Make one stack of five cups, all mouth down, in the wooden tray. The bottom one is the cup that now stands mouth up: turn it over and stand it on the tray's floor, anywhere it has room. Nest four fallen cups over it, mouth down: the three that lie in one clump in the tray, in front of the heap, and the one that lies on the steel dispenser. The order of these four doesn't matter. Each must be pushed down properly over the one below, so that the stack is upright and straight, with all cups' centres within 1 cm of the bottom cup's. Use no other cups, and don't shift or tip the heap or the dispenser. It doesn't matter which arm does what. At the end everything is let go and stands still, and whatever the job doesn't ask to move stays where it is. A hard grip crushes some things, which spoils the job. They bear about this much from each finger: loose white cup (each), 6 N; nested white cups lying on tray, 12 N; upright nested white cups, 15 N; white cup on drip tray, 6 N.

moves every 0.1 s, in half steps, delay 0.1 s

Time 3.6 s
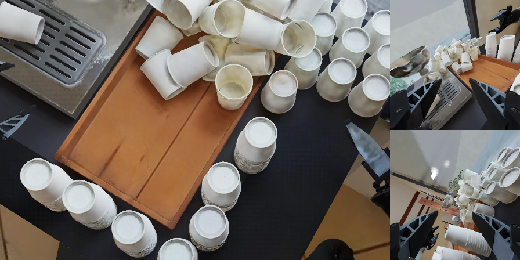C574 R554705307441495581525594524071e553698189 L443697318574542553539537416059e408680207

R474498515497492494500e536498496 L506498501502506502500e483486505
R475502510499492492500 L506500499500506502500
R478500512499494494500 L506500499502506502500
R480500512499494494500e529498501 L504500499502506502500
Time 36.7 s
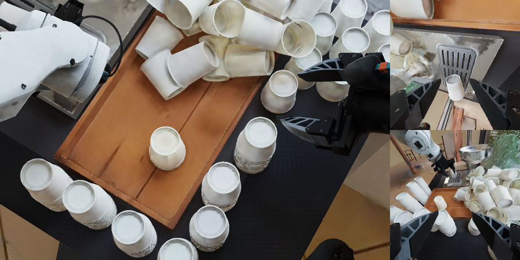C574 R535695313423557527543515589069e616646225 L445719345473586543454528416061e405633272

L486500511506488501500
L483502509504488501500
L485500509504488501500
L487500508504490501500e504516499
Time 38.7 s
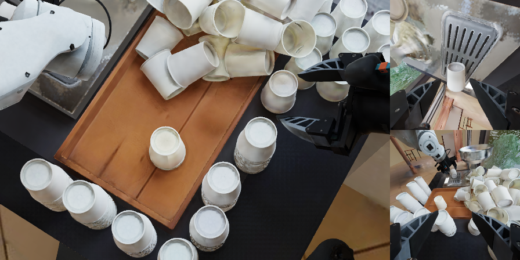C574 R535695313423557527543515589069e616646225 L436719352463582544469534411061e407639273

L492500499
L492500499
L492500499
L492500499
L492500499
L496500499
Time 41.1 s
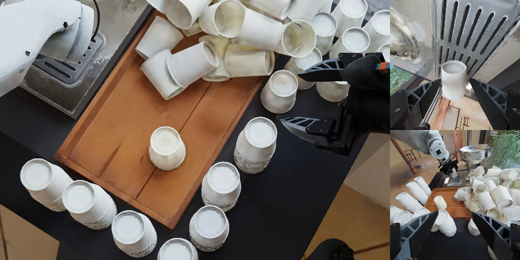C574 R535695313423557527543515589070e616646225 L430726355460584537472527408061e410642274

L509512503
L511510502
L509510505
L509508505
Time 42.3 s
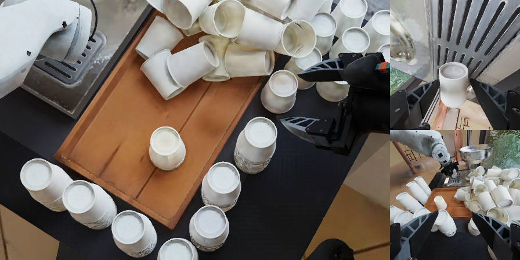C574 R535695313423557527543515589070e616646225 L429729356460584537472527408061e411645274

L504500501
hold
hold
hold
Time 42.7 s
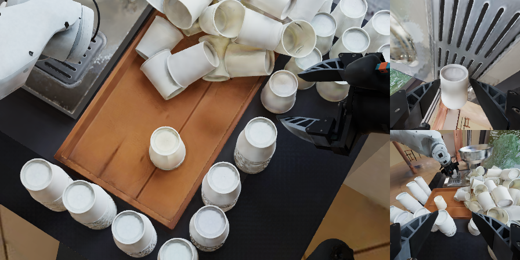C574 R535695313423557527543515589070e616646225 L429730356461584537471527408061e412645275

hold
L500500500498500500495
L500500500498500500495
L500500500500500500495
L500500500500500500495
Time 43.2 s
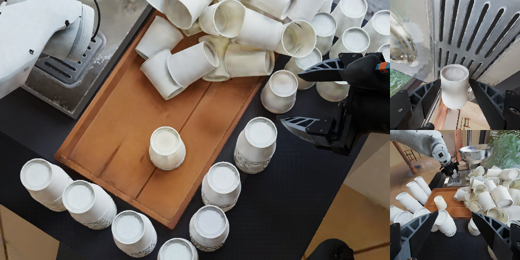C574 R535695313423557527543515589070e616646225 L430729357461584537471527408056e412645275

L500500498500500500495
L500500498500500500495
L498500500500500500495
L496500501500500500495
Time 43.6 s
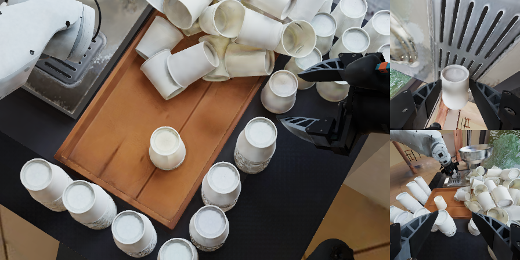C574 R535695313423557527543515589070e616646225 L430729357461584537471527408050e412645275

L498500498500500500495
L498500498500500500495
L494488499500502498508
L491478497499506494500
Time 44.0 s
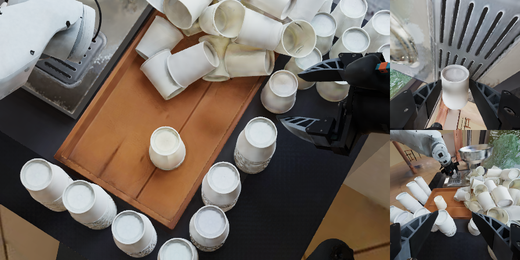C574 R535695313423557527543515589070e616646225 L430729356461584537471527408049e411644274

L489468498498508490500
L491472497499506492500
L495474495500510488500
L504474489497516482500
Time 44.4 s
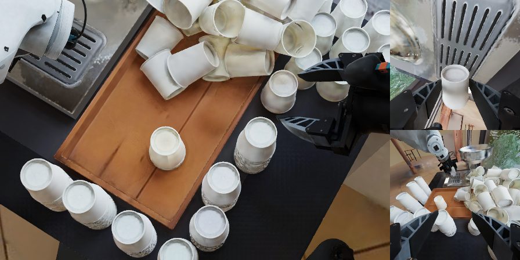C574 R535695313423557527543515589070e616646225 L429725356469587538467527410049e406641271

L500472488497516482500
L508478486497516484500
L513484483495516485500
L520484484495516483500
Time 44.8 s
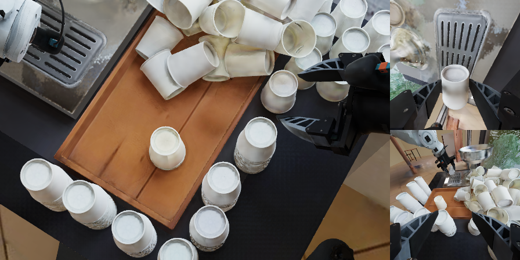C574 R535695313423557527543515589070e616646225 L431721352485592537459529413049e400639265

L509488492498508490500
L508490490498508490500
L518490485493516485500
L518488485493516483500
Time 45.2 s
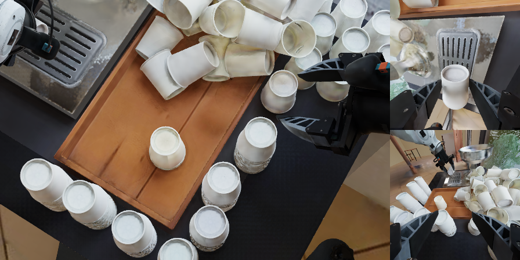C574 R535695313423557527543515589070e616646225 L435719349498594535454530417049e397637262

L507492495498508490500
L507492493496508491500
L516492485492514487500
L516490485491516485500
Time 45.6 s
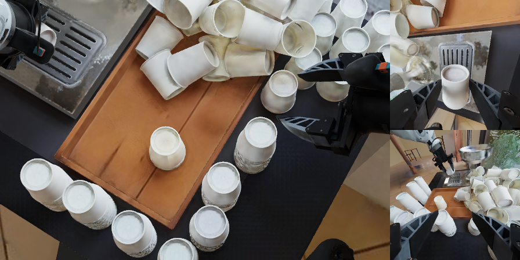C574 R535695313423557527543515589070e616646225 L439718347510595530449531420049e396637260

L507492493496508491500
L505492493497506492500
L514492485492512487500
L516490485489514486500
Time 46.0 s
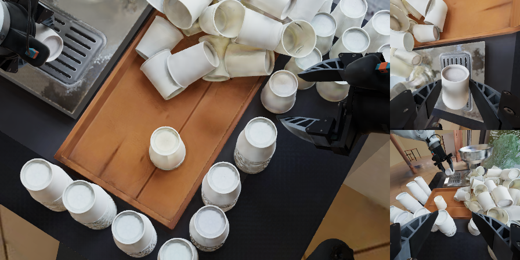C574 R535695313423557527543515589070e616646225 L443717344521595524444531423049e395636259

L507492493494508491500
L511492492494508491500
L520492486490512488500
L520492486488512488500e508514509
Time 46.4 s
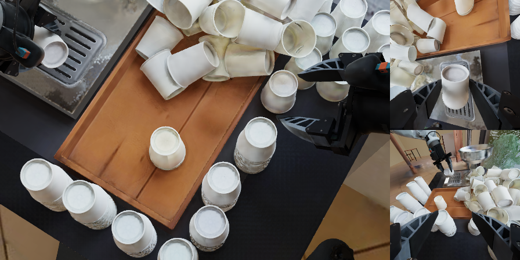C574 R535695313423557527543515589070e616646225 L446715341530594516441531426049e395636260

L521494492492510491500e508514509
L522498488492508489500
L525496483488510488500
L527494483486512488500
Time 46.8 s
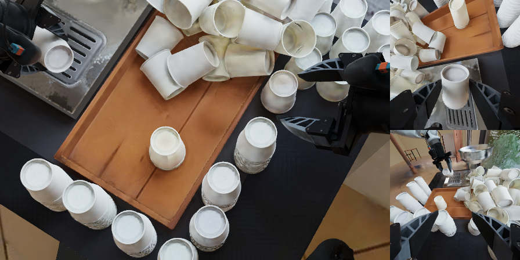C574 R535695313423557527543515589070e616646225 L449714338539592506438531428049e396638261

L526494487488510490500
L525492490488506490500
L526492485488506488500
L528492485488508488500
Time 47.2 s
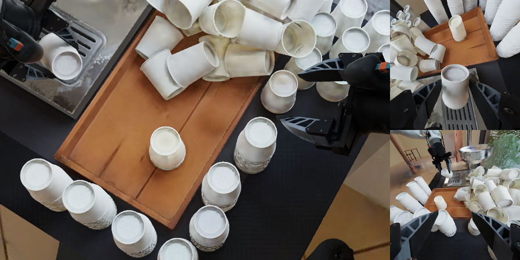C574 R535695313423557527543515589070e616646225 L454713334546589495436529429049e399639264

L526494485486508490500
L528494485484504491500
L528492485486502490500
L527492483486502490500
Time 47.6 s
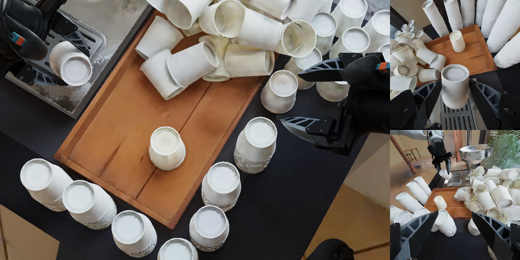C574 R535695313423557527543515589070e616646225 L458711331552584484436526428049e401640267

L527494483484502489500
L518498489491502494500
L518500489491500494500
L525498483486498492500e508492511
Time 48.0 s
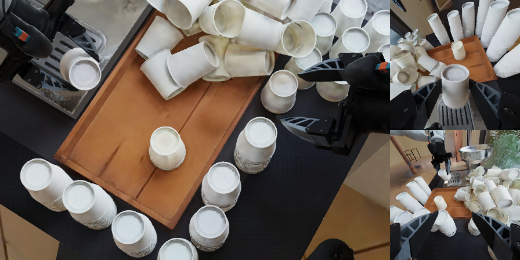C574 R535695313423557527543515589070e616646225 L462710328557578477437524426049e403641268

L527500481484496491500e510492512
L525498481484498493500
L516498489489498496500
L520500488491498494500
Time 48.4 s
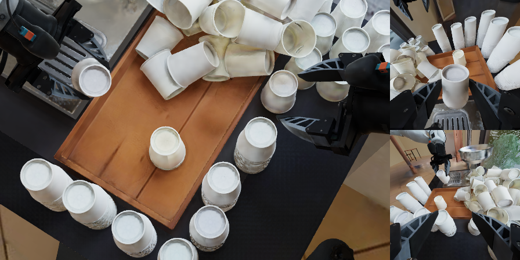C574 R535695313423557527543515589070e616646225 L467709324563572470441520422049e404640270

L523500484486494492500
L527502479484494493500
L529500479484494491500
L529502479484494491500e503496504
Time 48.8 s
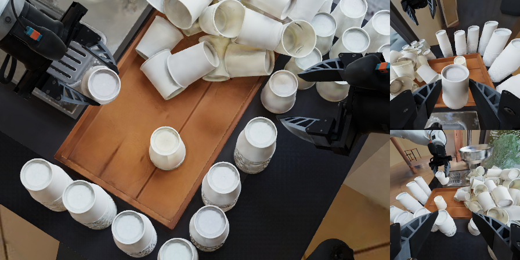C574 R535695313423557527543515589070e616646225 L471708322568565467446515417049e405641270

L529504479486492490500e500494502
L525504479486492492500
L523500480486492492500
L521504480486490492500
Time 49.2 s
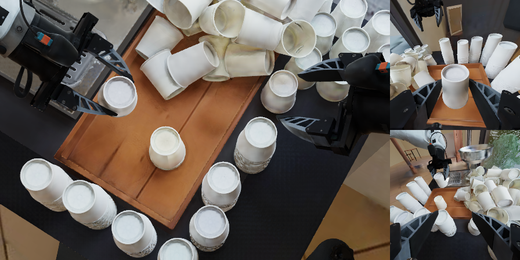C574 R535695313423557527543515589070e616646225 L477708318575557465452510413049e405642270

L521506480486488492500
L518506478488488492500
L518506478488488492500
L509504484491492495500
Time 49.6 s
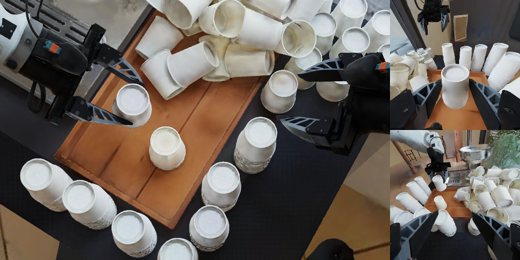C574 R535695313423557527543515589070e616646225 L482708314581549467460506409049e404643268

L510506486493494495500
L512504488493492493500
L513506483491492494500
L511506484493490495500
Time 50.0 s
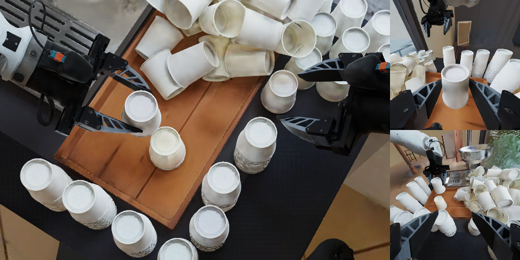C574 R535695313423557527543515589070e616646225 L485709312585543469465502406049e402644266

L512506486493492495500
L510506486493494495500
L508504490495496497500
L506504489
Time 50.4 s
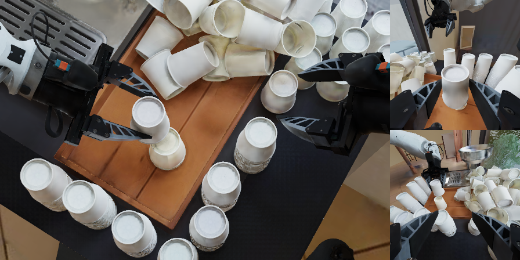C574 R535695313423557527543515589070e616646225 L488710310588539472470500405049e401645265

L505504491
L505506491
L505506491
L505504491498498500500
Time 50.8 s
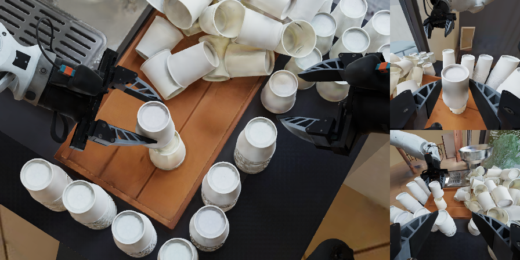C574 R535695313423557527543515589070e616646225 L489710308588538472470499404049e401646264

L503504493
L503504493
L505504493
L505504491
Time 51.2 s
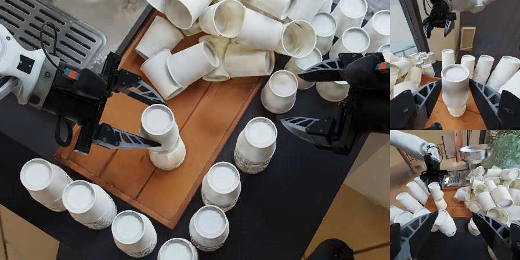C574 R535695313423557527543515589070e616646225 L491710307589538473471499404049e401646264

L503506491
L503506493
L503504493
L505504493
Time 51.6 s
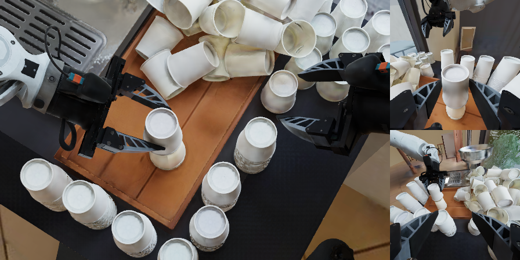C574 R535695313423557527543515589070e616646225 L492711306589538473471499404049e401646264

L503504493500498500500
L501504494
L497504496
L496502499
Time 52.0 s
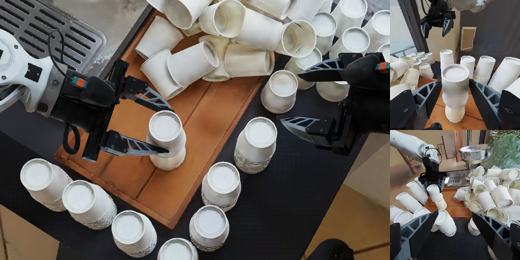C574 R535695313423557527543515589070e616646225 L493711305589537474472499404049e401646264

L496502499
L496502499
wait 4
L500512500
L500524500504500499500
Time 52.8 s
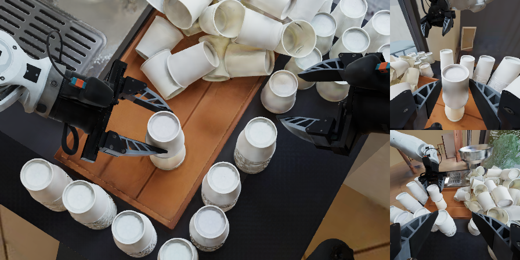C574 R535695313423557527543515589070e616646225 L493712305589538474472499404049e400646263

L504520499
L509518496
L508520501
L508526499
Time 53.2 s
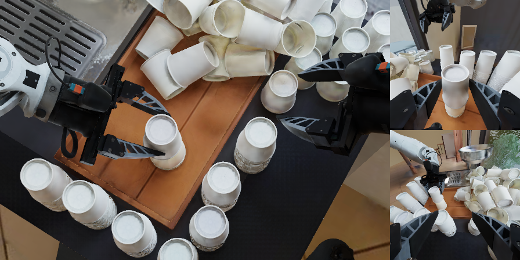C574 R535695313423557527543515589070e616646225 L492716305589538475473500404049e401647263

L508522499
L510514498
L510512498
L508514499
